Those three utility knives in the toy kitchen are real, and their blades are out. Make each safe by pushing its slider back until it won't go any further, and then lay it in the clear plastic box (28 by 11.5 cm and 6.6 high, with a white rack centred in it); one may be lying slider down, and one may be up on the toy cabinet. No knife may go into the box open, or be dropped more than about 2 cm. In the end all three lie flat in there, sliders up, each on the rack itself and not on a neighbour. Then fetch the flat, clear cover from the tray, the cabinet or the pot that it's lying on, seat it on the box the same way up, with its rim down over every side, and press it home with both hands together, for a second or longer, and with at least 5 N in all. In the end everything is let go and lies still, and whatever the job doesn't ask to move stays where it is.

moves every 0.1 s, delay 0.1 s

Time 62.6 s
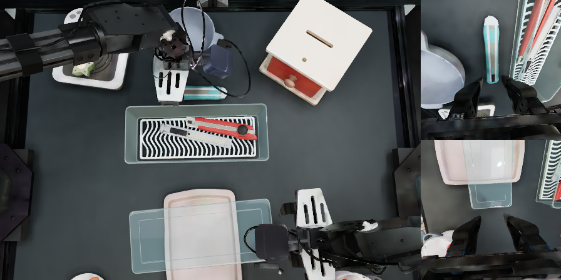C581 R535663234470595497492500600053 L478671307499600491498491400044

L497512498
L497508498
L496506497
L496503496500500501494
L497503497500500501494
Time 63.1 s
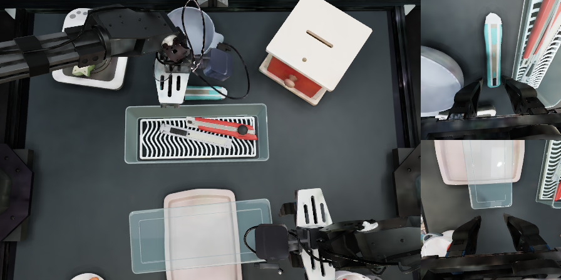C581 R535663234470595497492500600053 L477674307499600491498491400043

L497502497500500500460
L497502497500500501461
L498501498500500500468
L498501498499500501468
L498501498499500501468
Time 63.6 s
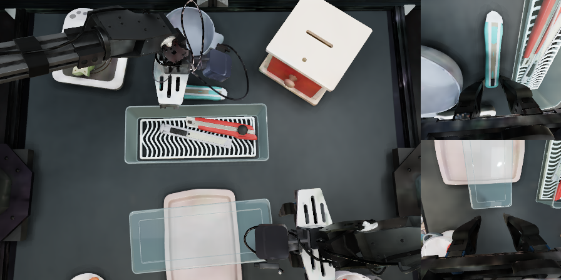C581 R535663234470595497492500600053 L477674306499600491498491400033

L498501498
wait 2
L499501498
L499501498
hold
L499496499
L500490500
L501477500
L503464502
L506451504502500497490
L508445504503500496490
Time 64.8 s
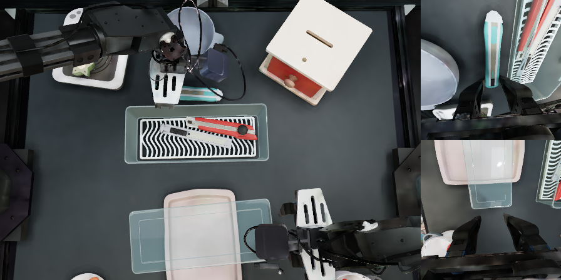C581 R535663234470595497492500600053 L475667305495599489498489401033

L507443500503501496490
L505442496503502496490
L499451477504505496490
L494460459506508496490
L489477444506510497490
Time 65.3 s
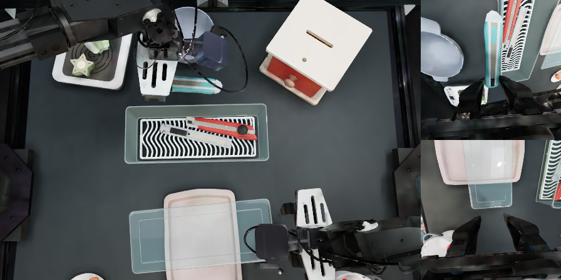C581 R535663234470595497492500600053 L473648299496600492494492400033

L486490439506511497490
L488508453505510497490
L491521466504508497490
L496521482503505498490
L499516490502504498490
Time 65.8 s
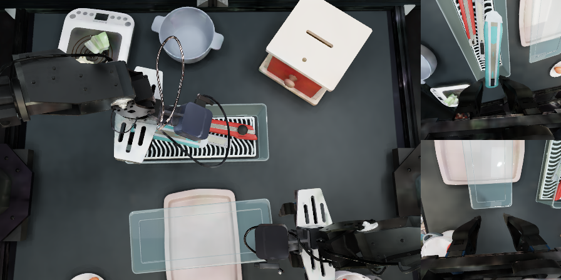C581 R535663234470595497492500600053 L467652280497600499481498402033

L501507495502502498490
L504501498
L504498498
L504497499
L505497499
